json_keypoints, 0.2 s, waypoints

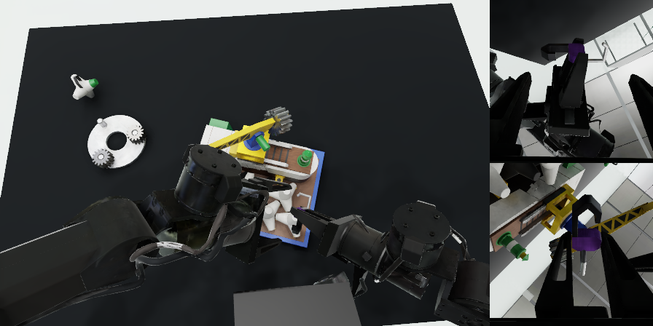R 296 -58 175, 56 69 -46, -17 64 75, 22. L 290 -17 210, 13 -74 -66, 87 -23 43, 81. Camera 230 41 677, 30 -2 -95, -7 -100 0
{"right": {"points": [228.4, -140.4, 229.7, 299.4, -70.8, 159.4, 292.2, -44.4, 190.6]}, "left": {"points": [273.9, 71.6, 289.6, 333.9, -28.5, 231.8, 245.8, -5.2, 188.3]}}

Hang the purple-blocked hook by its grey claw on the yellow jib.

{"right": {"points": [235.5, -123.0, 233.3, 307.0, -46.6, 173.6, 306.6, -35.8, 190.4]}, "left": {"points": [281.0, 98.6, 288.2, 346.3, -0.4, 234.1, 262.8, 25.4, 181.9]}}
